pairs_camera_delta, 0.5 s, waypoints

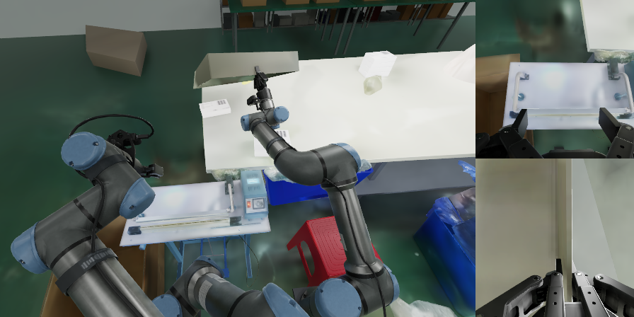R 97 -459 1108, -29 -96 -7, 31 -2 -95, 9. L -310 61 718, -2 25 97, 99 -10 5, 87. Camera 940, -2 -68 -74

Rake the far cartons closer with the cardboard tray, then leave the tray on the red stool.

R: position x=-12 y=+3 z=+20 rotation rx=+0.0 ry=-0.1 rz=-0.3 grip=-9
